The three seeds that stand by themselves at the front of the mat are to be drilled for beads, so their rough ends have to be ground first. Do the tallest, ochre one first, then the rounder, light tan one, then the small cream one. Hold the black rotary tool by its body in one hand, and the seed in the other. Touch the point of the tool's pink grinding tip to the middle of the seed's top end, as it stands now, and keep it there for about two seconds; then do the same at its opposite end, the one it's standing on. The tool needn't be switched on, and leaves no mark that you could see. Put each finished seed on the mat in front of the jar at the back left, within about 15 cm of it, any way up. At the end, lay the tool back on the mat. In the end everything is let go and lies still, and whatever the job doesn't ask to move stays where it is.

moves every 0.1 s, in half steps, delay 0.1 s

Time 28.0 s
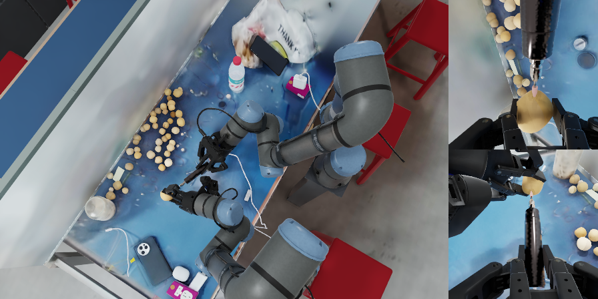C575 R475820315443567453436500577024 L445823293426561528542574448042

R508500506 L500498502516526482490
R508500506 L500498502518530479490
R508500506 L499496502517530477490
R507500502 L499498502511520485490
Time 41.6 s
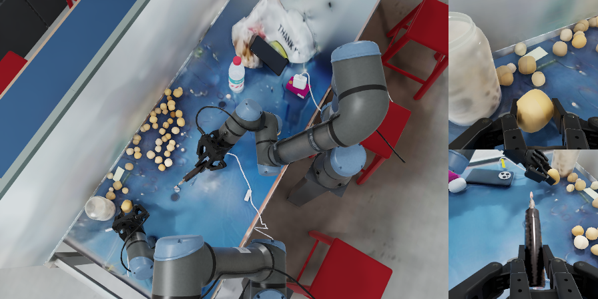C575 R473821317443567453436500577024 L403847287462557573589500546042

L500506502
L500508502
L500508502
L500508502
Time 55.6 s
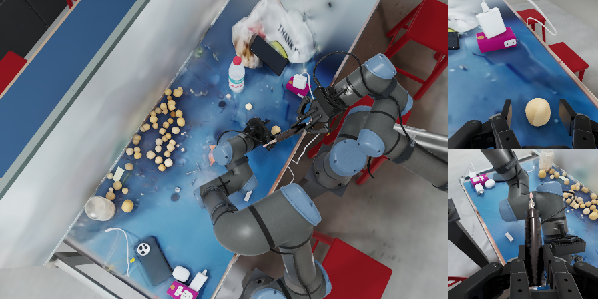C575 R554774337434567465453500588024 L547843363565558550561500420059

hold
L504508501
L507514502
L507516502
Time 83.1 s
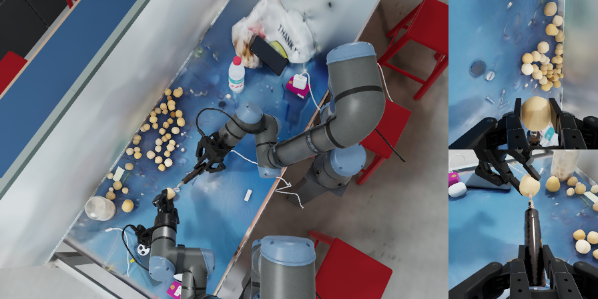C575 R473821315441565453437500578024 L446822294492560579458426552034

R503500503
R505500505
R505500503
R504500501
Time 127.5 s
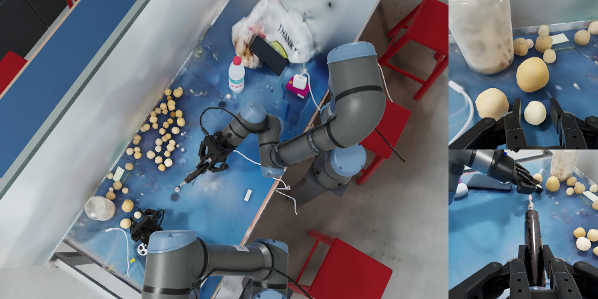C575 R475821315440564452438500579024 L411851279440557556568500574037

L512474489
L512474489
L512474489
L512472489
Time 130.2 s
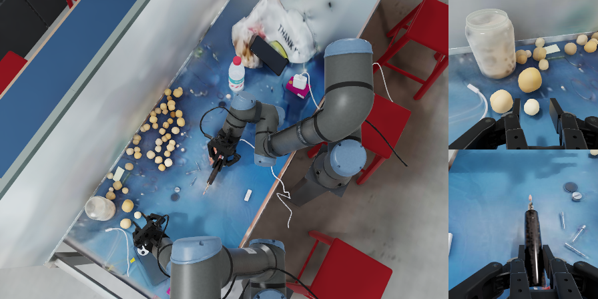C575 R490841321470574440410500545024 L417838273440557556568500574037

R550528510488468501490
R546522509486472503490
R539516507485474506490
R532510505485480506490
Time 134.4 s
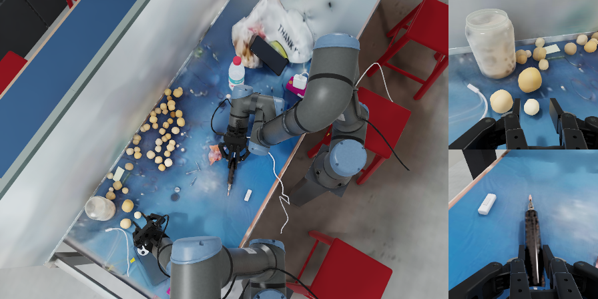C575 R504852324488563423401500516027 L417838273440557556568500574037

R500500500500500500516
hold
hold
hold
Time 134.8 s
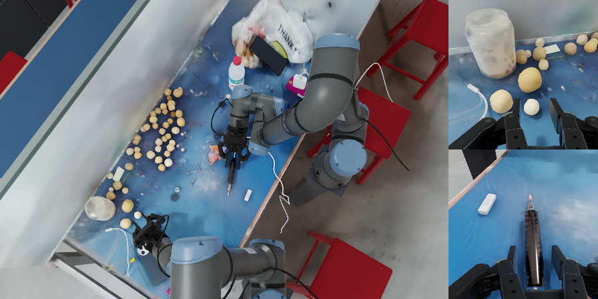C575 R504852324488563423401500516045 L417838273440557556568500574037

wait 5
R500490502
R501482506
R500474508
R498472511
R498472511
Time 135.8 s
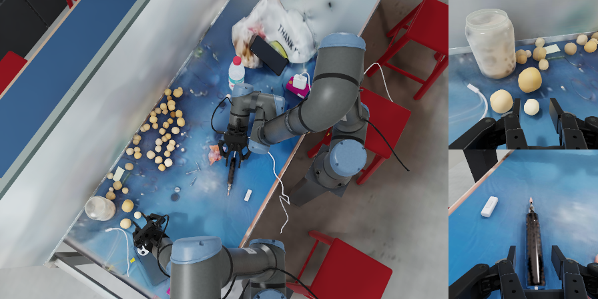C575 R504849325488562423401501516045 L417838273440557556568500574037

R501472512
R500472510
R500470510
R498470511
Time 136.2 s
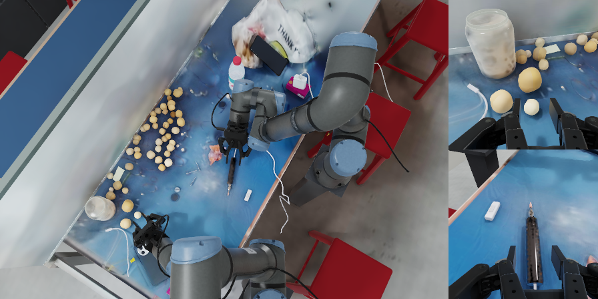C575 R505845326488562423401501516045 L417838273440557556568500574037

R499472513
R498474511
R500474510
R499482506
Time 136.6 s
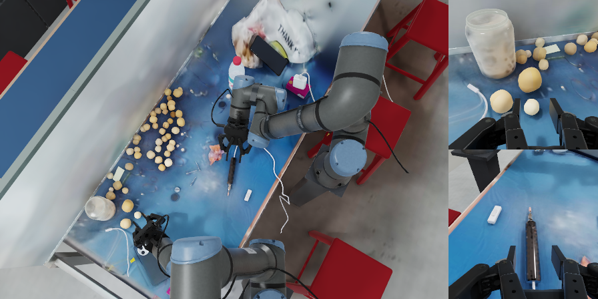C575 R505840328488562423401501516045 L417838273440557556568500574037

R499490504
hold
hold
hold
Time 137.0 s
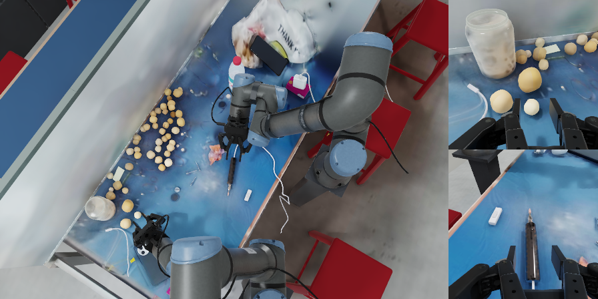C575 R505839329488562423401500516045 L417838273440557556568500574037

hold
hold
hold
hold
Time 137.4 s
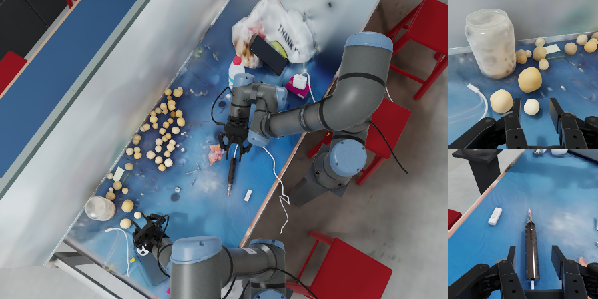C575 R505838329488563423401500516045 L417838273440557556568500574037

hold
hold
hold
hold
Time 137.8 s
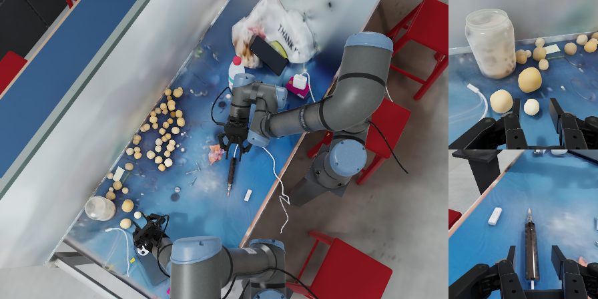C575 R505838329488563423401500516045 L417838273440557556568500574037

hold
hold
hold
hold
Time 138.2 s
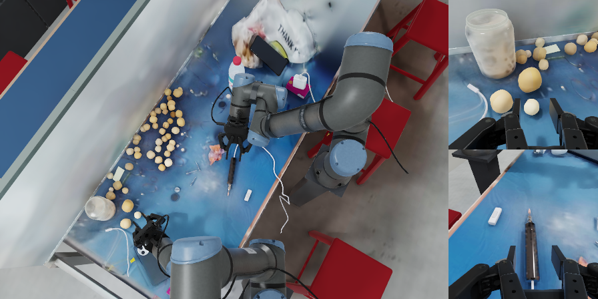C575 R505838329488563423401500516045 L417838273440557556568500574037

done
